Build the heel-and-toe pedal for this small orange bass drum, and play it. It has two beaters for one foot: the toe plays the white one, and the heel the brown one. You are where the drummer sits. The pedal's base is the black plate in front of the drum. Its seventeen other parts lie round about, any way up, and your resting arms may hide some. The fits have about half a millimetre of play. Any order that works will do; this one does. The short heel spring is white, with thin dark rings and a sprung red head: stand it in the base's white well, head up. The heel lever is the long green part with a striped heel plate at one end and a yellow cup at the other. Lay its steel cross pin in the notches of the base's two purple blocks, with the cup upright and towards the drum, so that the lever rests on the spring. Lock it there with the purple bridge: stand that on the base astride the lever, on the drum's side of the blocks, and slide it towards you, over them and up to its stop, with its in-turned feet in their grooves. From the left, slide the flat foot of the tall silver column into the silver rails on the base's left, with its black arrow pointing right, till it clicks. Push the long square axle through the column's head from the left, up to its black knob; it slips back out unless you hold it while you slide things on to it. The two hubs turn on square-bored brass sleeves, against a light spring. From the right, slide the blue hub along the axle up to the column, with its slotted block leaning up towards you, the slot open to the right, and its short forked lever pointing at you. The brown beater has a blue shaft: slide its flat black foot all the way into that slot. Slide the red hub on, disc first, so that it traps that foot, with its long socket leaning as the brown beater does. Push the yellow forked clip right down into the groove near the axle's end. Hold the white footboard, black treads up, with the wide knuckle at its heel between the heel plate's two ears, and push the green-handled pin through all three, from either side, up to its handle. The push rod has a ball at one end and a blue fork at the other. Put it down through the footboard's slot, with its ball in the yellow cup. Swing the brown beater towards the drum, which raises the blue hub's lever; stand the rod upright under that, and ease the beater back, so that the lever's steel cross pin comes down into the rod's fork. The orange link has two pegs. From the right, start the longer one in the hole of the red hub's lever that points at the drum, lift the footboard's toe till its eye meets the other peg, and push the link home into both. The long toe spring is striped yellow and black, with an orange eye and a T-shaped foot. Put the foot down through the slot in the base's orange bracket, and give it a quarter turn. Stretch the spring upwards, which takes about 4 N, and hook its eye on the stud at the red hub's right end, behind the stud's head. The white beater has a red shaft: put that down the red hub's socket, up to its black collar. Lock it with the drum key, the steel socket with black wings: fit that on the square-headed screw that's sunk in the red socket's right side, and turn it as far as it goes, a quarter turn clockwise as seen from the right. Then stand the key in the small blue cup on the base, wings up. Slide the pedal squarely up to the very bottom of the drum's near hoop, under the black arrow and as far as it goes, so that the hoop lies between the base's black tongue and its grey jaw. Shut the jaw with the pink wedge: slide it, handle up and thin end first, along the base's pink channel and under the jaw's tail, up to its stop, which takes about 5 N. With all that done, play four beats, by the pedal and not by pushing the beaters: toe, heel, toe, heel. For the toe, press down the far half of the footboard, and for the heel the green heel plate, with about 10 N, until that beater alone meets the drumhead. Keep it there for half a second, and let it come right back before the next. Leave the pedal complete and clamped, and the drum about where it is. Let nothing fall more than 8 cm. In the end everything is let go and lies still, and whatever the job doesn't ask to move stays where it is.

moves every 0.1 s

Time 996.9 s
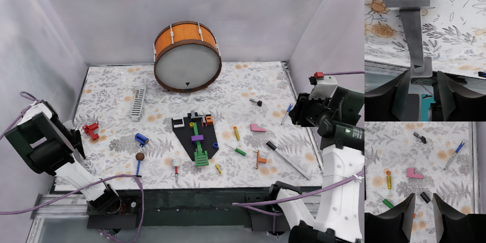C559 R594650349500558582600500500025 L389701327512597480589498546041

L495494491496500500500
L495494491496500500500
L495494491496500500500
L496494492497500499500
